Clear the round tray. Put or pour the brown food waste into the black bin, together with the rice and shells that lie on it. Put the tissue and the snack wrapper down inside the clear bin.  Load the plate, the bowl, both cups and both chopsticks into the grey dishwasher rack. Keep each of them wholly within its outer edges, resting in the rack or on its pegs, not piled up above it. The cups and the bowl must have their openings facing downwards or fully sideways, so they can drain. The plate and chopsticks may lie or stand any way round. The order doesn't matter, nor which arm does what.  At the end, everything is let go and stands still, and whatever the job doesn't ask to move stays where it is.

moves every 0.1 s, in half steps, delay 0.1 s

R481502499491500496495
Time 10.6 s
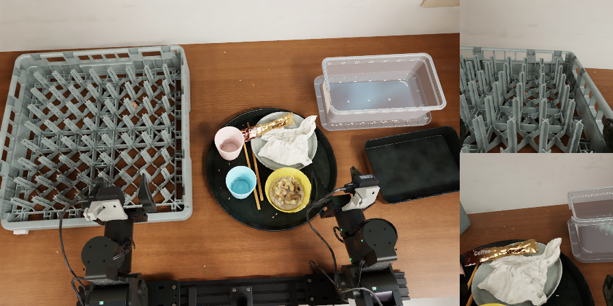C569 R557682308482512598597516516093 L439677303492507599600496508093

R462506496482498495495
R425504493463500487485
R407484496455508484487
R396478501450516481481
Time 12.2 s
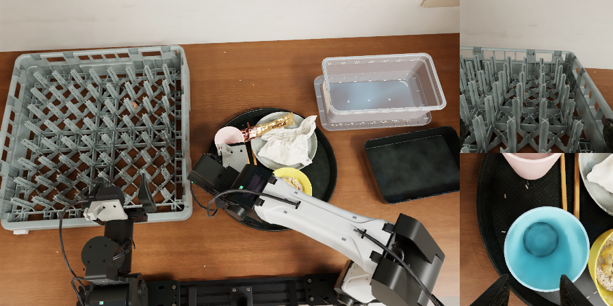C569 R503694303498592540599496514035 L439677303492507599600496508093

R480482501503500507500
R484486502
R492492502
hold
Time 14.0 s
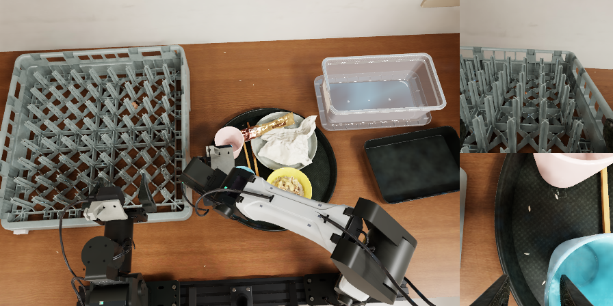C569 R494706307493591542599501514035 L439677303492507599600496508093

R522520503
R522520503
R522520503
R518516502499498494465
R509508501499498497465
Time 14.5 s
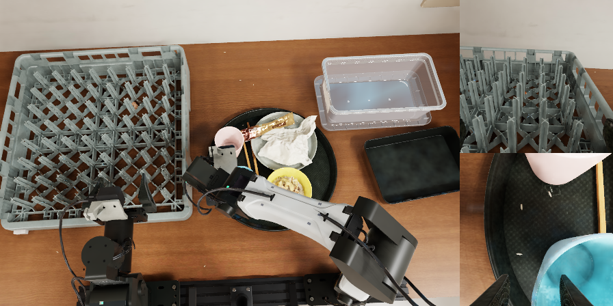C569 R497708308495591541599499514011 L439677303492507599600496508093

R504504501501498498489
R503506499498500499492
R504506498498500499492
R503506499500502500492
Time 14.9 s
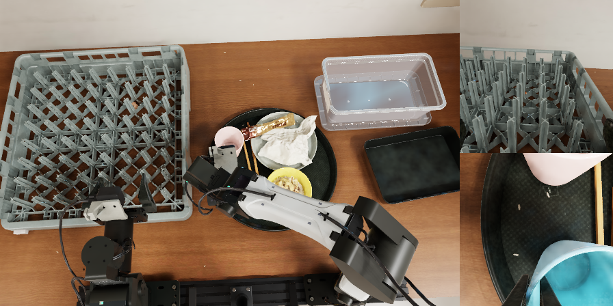C569 R497708308495591541599498515008 L439677303492507599600496508093

R504490498
R504476498
R503432499
R499388502
R487350520503502528493
R476326539506502552493
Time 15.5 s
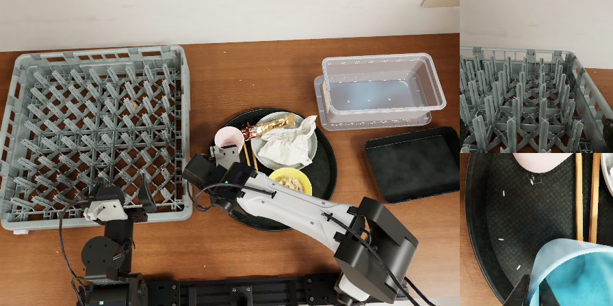C569 R500702306501593536599493515007 L439677303492507599600496508093

R488350547501502570494
R493384543496498579494
R493418536491494583494
R496442521486490579494
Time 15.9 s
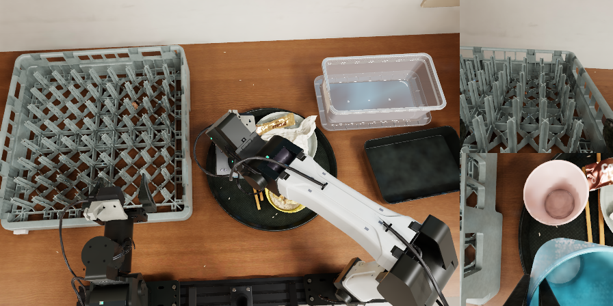C569 R499680319466585541594533509007 L439677303492507599600496508093

R491448513484486581494 L507498507497504491500
R489442512485484584494 L517496514492510480500
R489434509484484588494 L536490529483522457500
R488430507483486590494 L555470539481532439500
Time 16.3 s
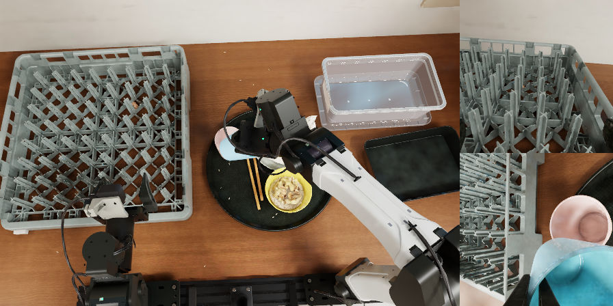C569 R501676328434565538573568508007 L441682305496516599599489506093

R489430502479486589494 L572448548481538425500
R492432502477484588494 L577446551479542416500
R496438502474484586494 L580446553477544412500
R499460502466482580494 L583446553476544410500
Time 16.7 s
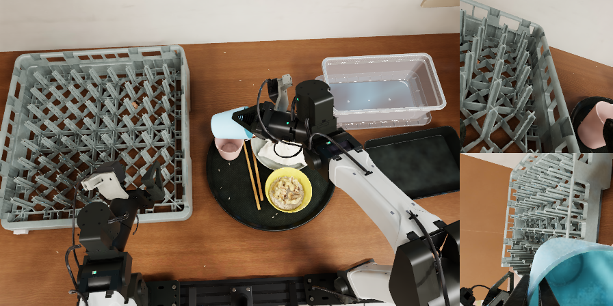C569 R501665336413530539538591514007 L449679312518527595590457495093

R499484494456482562494 L587446551476546410500
R498498492453482545494 L586446548475546408500
R496500488463486526494 L584446547470546408500
R498500489472490513494 L581448544467548408500
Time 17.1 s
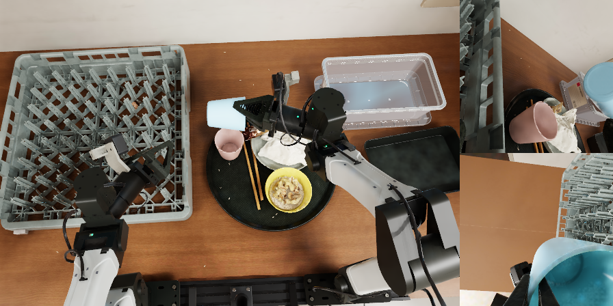C569 R501661338405502532504600506007 L462676323551525582556418489093

R498498489481494507494 L580448542466548410500
R500496493489496505494 L580452539464548413500
R499496494493496503494 L569462527466542429500
R499496494 L554472517467536445500
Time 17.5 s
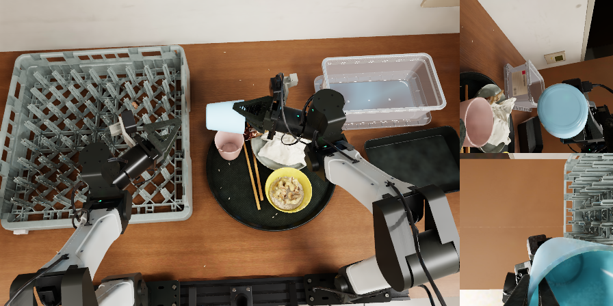C569 R501661337405502530502600499007 L470672331571509570520402492093

R501496496 L533476508477524466500
R501496498 L521478504487516479500
R500496500 L513478502495510489500
R500496500 L511478505501508496500
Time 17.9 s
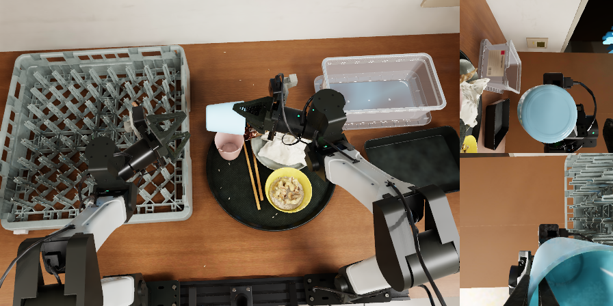C569 R501661337404502529501600497007 L475671332579503562501400504093

R500496500 L508480506502506497500
R500496500 L508480506504506498500
R500496500 L507486504
L505492503
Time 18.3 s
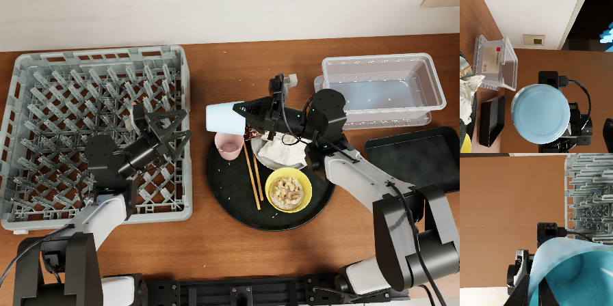C569 R501661337404502528501600497007 L475669332580502560499400504093

R500496500 L503496502
R500496500
R500496500
hold
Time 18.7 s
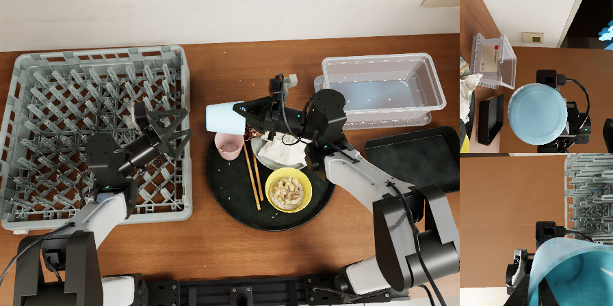C569 R501661337404502528501600497007 L476669333581501559499400503093

hold
R500496500 L519498508501510503500
R500496500 L539498514501518503500
L559500513501520503500
R500496500 L565506507499518504500
R500496500 L560506504499510504500
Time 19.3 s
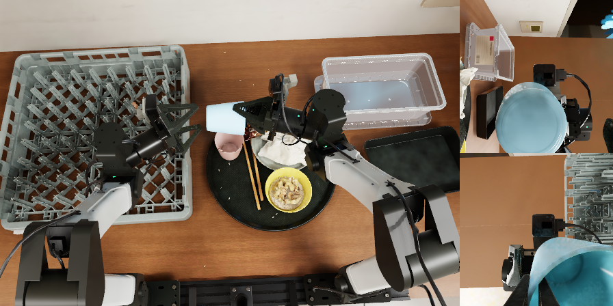C569 R501661337404502528501600497007 L485668335587502550500400503093

R500496500 L549504506
L524506507
R500496500 L505508511501494503500
L495506511501492503500
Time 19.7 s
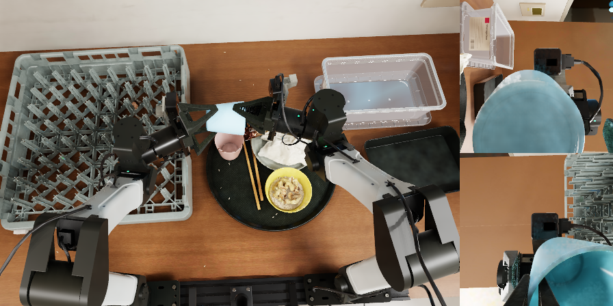C569 R501661337404502528501600497007 L492668334589502546501400503093

L494506508501494503500
L494504508501494503500
L496504507
L496502507502496501460
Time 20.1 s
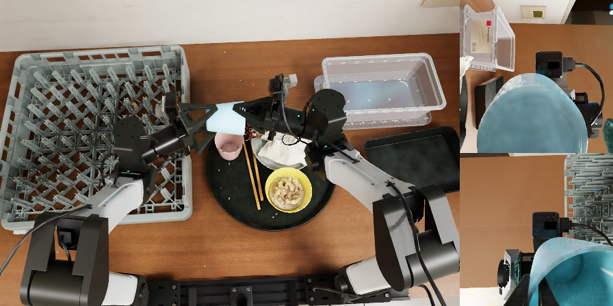C569 R501661337404502528501600497007 L492668335588503547501400503093

L498502503502498501460
L499502502500498500460
L499500502500498500460
L499500502500498500460
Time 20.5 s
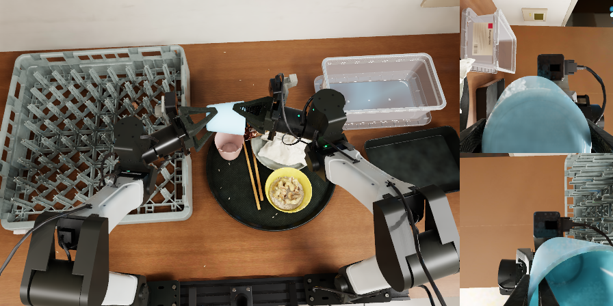C569 R501661337404502529501600497007 L491668335588503548502400503062

L499500502500498500460
R500498500502500501515
R500498500502500501515
R500498500502500501512
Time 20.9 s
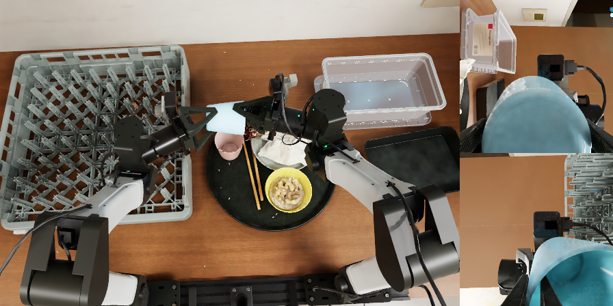C569 R501661337404502529501600497020 L491668335587503549502400503062

hold
L502500494
L502500494
R519502501 L483500493
